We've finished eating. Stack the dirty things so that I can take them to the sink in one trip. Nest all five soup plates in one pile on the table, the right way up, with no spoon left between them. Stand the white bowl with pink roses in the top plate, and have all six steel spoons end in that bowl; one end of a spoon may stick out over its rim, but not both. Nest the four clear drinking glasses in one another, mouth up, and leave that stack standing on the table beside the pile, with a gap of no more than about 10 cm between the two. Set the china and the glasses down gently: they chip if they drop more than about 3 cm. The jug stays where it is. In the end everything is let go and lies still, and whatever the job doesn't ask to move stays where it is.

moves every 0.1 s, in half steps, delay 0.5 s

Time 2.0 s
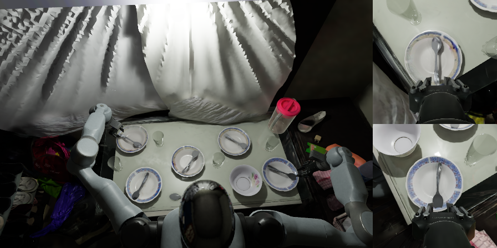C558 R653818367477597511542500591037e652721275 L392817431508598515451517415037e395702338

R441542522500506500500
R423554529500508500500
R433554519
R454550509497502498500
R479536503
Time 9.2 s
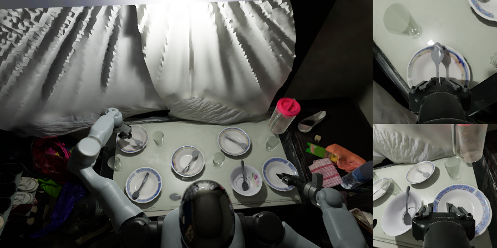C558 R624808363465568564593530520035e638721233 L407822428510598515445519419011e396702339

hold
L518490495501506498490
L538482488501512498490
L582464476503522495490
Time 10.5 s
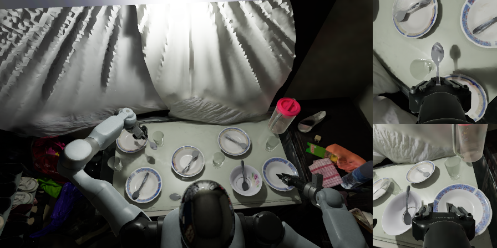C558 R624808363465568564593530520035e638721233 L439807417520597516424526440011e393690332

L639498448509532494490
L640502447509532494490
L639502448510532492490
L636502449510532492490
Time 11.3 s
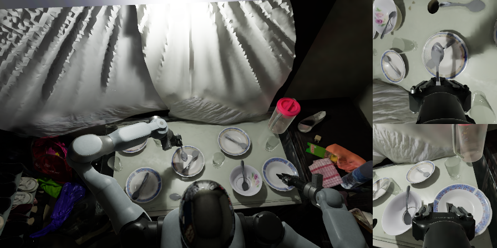C558 R624808363465568564593530520035e638721233 L493800400537592516410539483011e402686339

L635504448514530492490
L634506449513530491490
L634506452514528492490e581536537
L634508457516526493490e582546535
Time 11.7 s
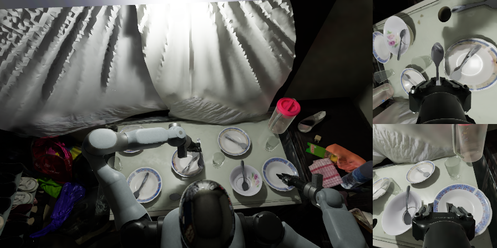C558 R624808363465568564593530520035e638721233 L517800391544589515410544504011e412687346

L636510453515528491490
L633512454515528491490
L619520461514524492490
L608526467513520494490e573570515
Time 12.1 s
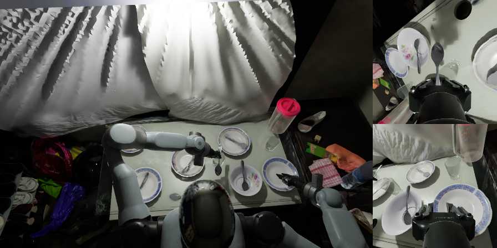C558 R624808363465568564593530520035e638721233 L547801381552584514417546531011e431691356

L566554482508512495490e542588512
L534576488
L508576498
L504562498
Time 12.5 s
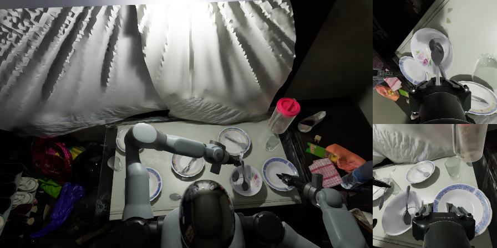C558 R624808363465568564593530520035e638721233 L574804371560579513428546553011e448700361

L502540501
L501526498
L504510498500500500514
L504506498500502500513
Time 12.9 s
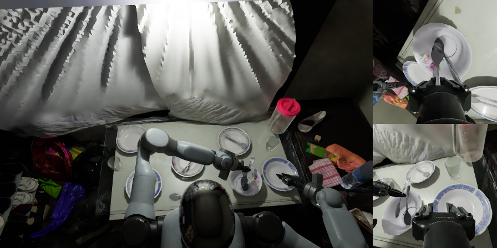C558 R624808363465568564593530520035e638721233 L586815368563577512434545560011e457714363

L504502498500502500511
L504500498
L503500495
L502500497
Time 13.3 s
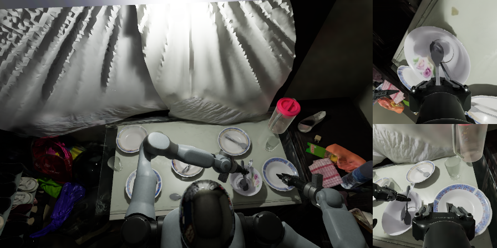C558 R624808363465568564593530520035e638721233 L586823368562577512433544560012e458722363

hold
hold
hold
hold
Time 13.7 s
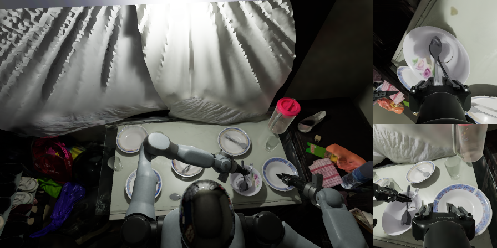C558 R624808363465568564593530520035e638721233 L586823368562577512434544560023e458722363

L489482498
L479464496
L463432495
L451414491
L421426490500498507500
L392452488499496513500
L373472488498496518500
L363480489496496521500
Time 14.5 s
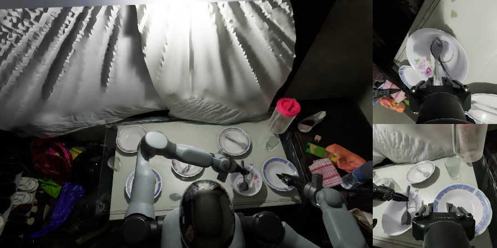C558 R624808363465568564593530520035e638721233 L583818367562577512434544560023e454719363

L358486489496496521500
L358488493498494522500
L357494490498494522500
L359494491498494522500
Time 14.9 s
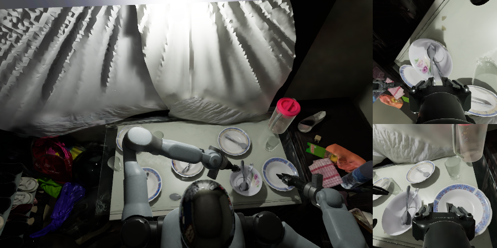C558 R624808363465568564593530520035e638721233 L565806366557581513429540558023e439707361

L356498492495494523506
L359498494496494521506
L357500495498494522507
L357500490498494522500
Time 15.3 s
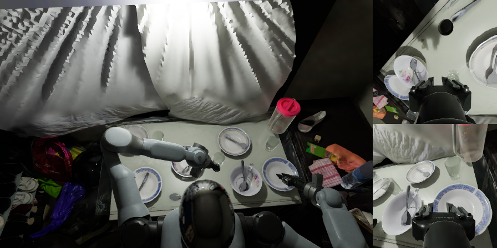C558 R624808363465569564593530520035e638721233 L536803365542590513421529554023e422696354

L361504492498492522500
L361508495496492521500
L362516494496494521500
L363522496498492522500
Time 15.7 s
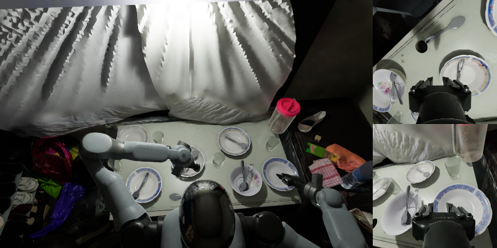C558 R624808363465569564593530520035e638721233 L506803365526596512415517550029e406690343

L366534491496492521500
L368542495496494521500e474496462
L376546495496492521500e485490474
L384544496497492519500
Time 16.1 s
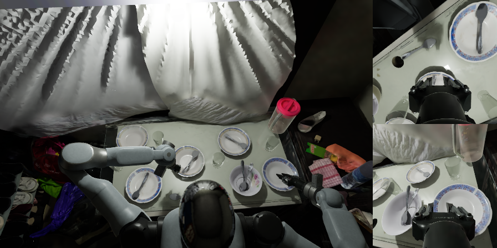C558 R624808363465569564593530520035e638721233 L477804364510599511411504546032e393687331

L418534495499494513500
L449522494497496508500e507484500
L479510496e513476506
L491500504
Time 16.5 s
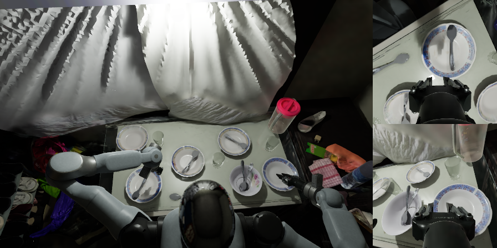C558 R624808363465569564593530520035e638721233 L449812363493599509410490543032e386688322

hold
hold
hold
hold
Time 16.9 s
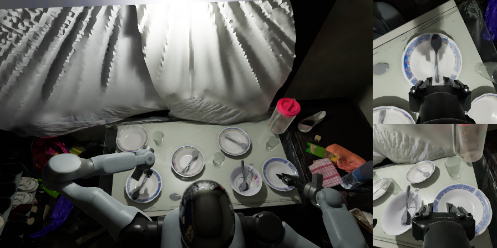C558 R624808363465569564593530520035e638721233 L435818362484599507410483540032e385688320

L496512491
L491526480
L486548455
L483562444e502508508
L487560454e513498520
L488546474
L494530491
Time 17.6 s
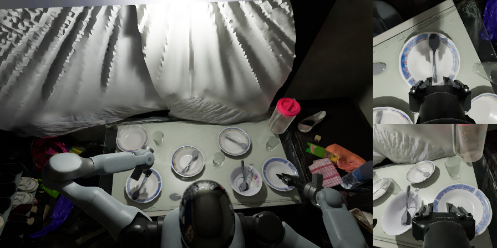C558 R624808363465569564593530520035e638721233 L433819362484598508410482540032e385687320

L496520495
L497510501500500500468e514490516
L500506500501500498468e516484515
L499500502500500500479
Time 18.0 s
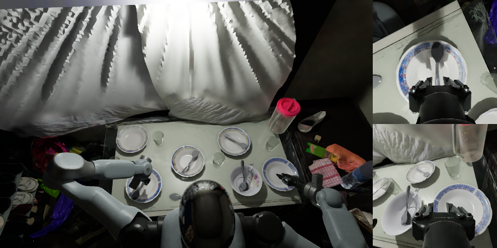C558 R624808363465569564593530520035e638721233 L430830354484598508410482540032e386689322

L498500499500500500489
L501482498500500500489
L501464498500498500489
L519446503502500497490
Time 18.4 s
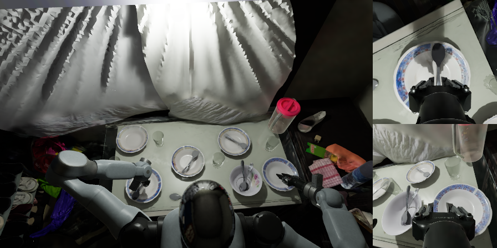C558 R624808363465569564593530520035e638721233 L430833354484598507410483540016e387690324

L537438502502500494490e515448484
L534452502e522450495
L519470503
L508490498
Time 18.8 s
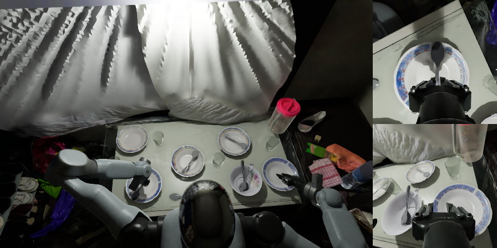C558 R624808363465569564593530520035e638721233 L429831354484598507410483540012e388687324

L502496501
hold
hold
L518490502502500497490
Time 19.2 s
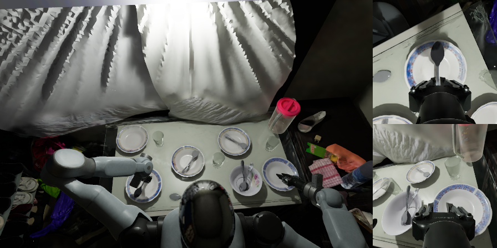C558 R624808363465569564593530520035e638721233 L435821354487599508409485539012e390679321

L536480504503500492490
L576458508503500488490
L604442511505500484490e535462512
L617438517508502484490e540460516
L618442511506502483490
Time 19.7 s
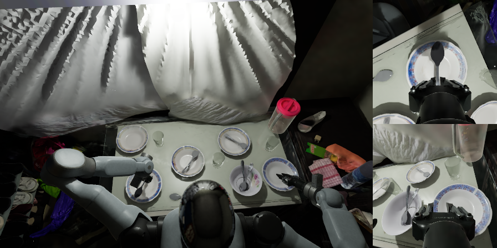C558 R624808363465569564593530520035e638721233 L436820354487599508409485539012e391678321

L620450512506502483490
L622458516506500483490
L626472513506500483490
L628480515506500483490
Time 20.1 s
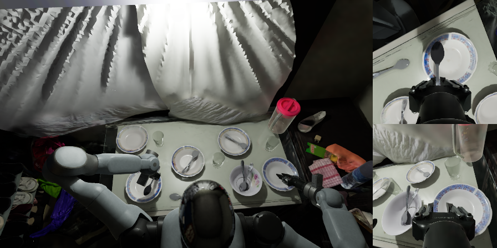C558 R624808363465569564593530520035e638721233 L452811356496599511408493538012e394673322

L632490512505502482490
L635496514505502482490e562526563
L634500513505500482490e567532563
L634500513505498482490
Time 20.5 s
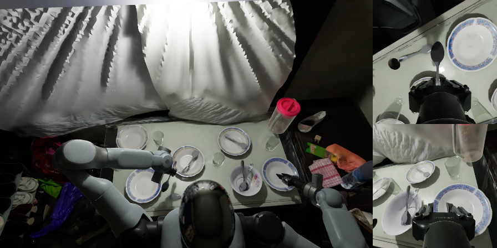C558 R624808363465569564593530520035e638721233 L477801358509598515407503538012e404669328

L635500514505500482490
L635500514505500482490
L634502516505498482490
L635504514505500482490e566566549
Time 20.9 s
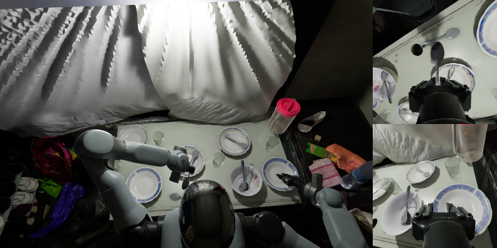C558 R624808363465569564593530520035e638721233 L505799361522596519409513538012e417671340

L635506514505500482490e563580547
L635508514505498482490
L634510516505498482490
L635512519505498482490e571584526
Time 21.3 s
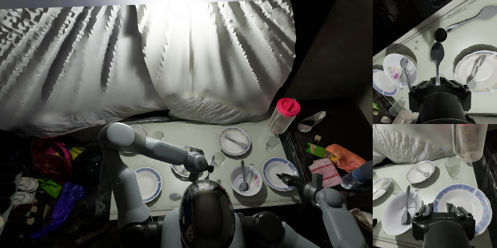C558 R624808363465569564593530520035e638721233 L529800363532592522410522538012e431676349

L614524518503498483490e553606524
L599536512501498487490
L556558509500498493490
L525576502498496496490
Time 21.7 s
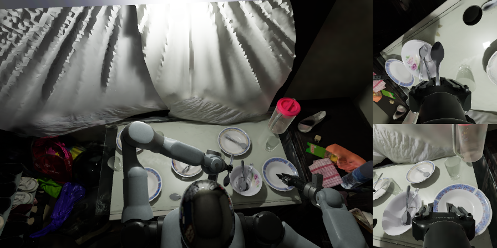C558 R624808363465569564593530520035e638721233 L560801366545586525414534539012e447691359

L505572503
L502560497
L499536502
L498526499
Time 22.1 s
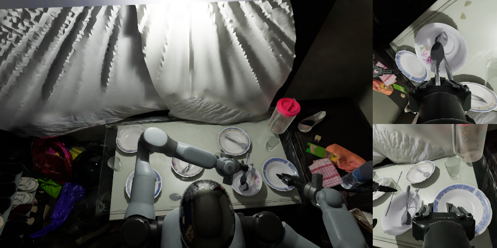C558 R624808363465569564593530520035e638721233 L582807369554579528418541541012e457713363

L500512500498500499514
L501508498498500499513
L499502502500500500510
hold
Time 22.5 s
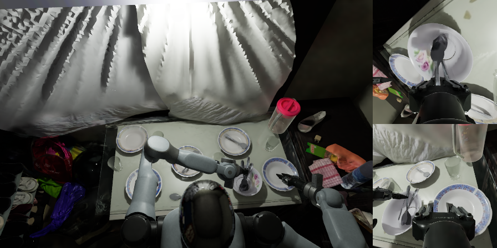C558 R624808363465569564593530520035e638721233 L584820369554579529418541540012e458730362

hold
hold
L490484496
L482468491
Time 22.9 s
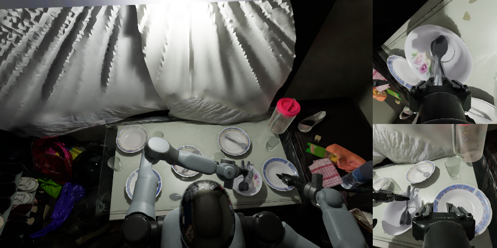C558 R624808363465569564593530520035e638721233 L584822369554579528418542540021e458732362

R483498515499494497500 L472436485e477430509
R466496531499488494500 L463414477e469410509
R428488561499476490500 L435426490507506507500
R404484581498468485500 L411456498509508515500
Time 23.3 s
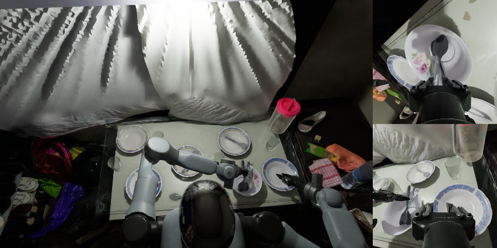C558 R624808363465569564593530520035e638721234 L583822369554579528418542540023e457730362

R385480586499462483500 L387482511513510525500
R381482576499462483500 L373494517515512528500
R379486554498462485500 L367498523517512530500
R374488539500462486500 L366498522516512531500
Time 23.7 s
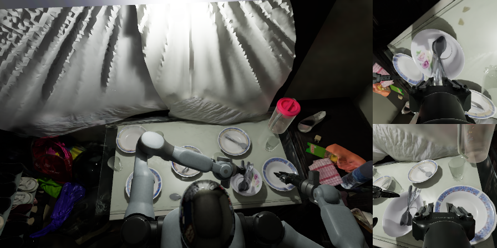C558 R620808367463570561593527525036e641721239 L576809367553580529418541540023e452719363

R369492517498462485500 L366500522516512531500
R362494498498462485500 L367498523517512530500
R357494483499462483500 L367500523516512531500
R356496473498462485500 L367500523516512531500
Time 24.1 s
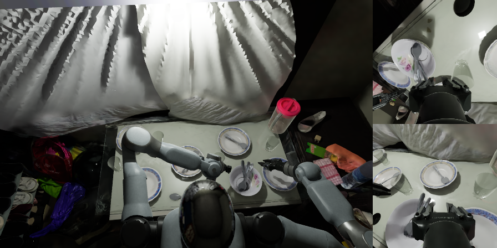C558 R598805382458576549587517547036e649720261 L552806371541585533415521549023e439706361

R357498464498460485500 L367500523517512530507
R369506457497462482500 L366500522516512531507
R379514445497462482500 L365500519516510531507
R388522434499460483500 L366498522516510531500
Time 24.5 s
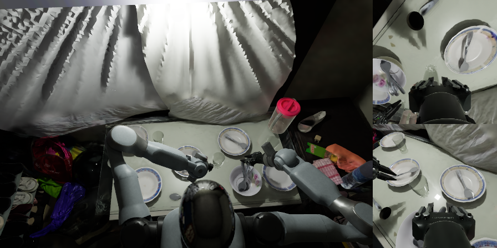C558 R572805384456582537573509567036e651717284 L524806376524588541418496557023e427694356

R399534417496462483500 L367502520516512531500
R406542405496462483500e404454626 L367502523516510531500
R415550395496462483500e388458621 L365512519514510530500
R425552391497462482500 L368516521516510531500e457506471
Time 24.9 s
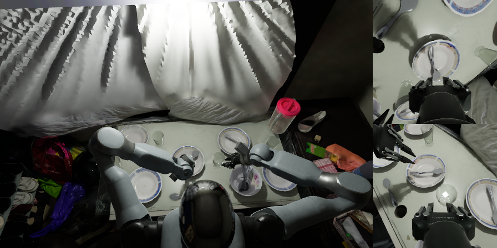C558 R544805377458587524554503584036e645708311 L496806382509586551427470562029e417686349

R430552394496464483500 L368528518514510530500e464518482
R431546400495466485500e359496593 L372536519514510530500
R450532429498476489500e377480564 L368544521513508532500
R472522459500484493500 L371550520516508531500
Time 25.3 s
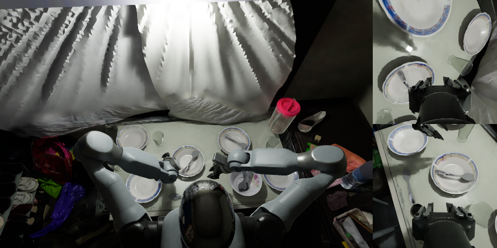C558 R523812361463592512531499595036e629700336 L468806388495579561442447562031e408683342

R490510486500492496500 L380548521515508528500
R495504497e456462506 L388548517512508526500
Re454448502 L421530516510506518500
R506500506 L445522508506502513500
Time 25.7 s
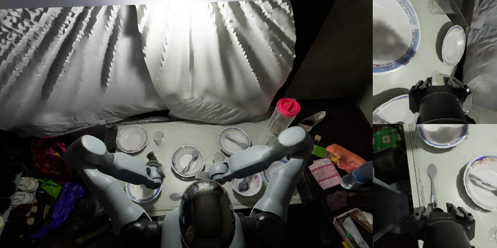C558 R510821342471596503510500599036e607699354 L445810393485570570459431560031e402684338

R505502503 L479508508504500505500
Re487486499 L492504502e493506496
Re484482499
hold
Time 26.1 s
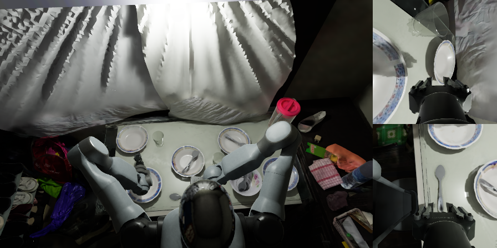C558 R506823337474597500503500600036e594695359 L420820398477557579480418553031e402693341

hold
hold
hold
hold
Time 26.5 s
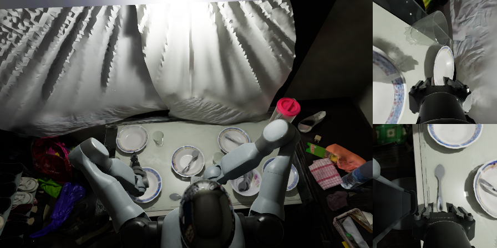C558 R507823337474597501503500600036e591691359 L415821399475554580484416551031e401696342

hold
hold
hold
R487510501
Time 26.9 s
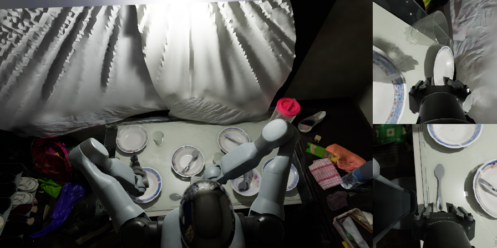C558 R507823337475597501502500600036e590690359 L415821399475554580484416551031e401696341

R476520501
R457540501e440528524
R444552503e430544529
R460552503500500500494
R471544501499502502494
R486530500502500501493
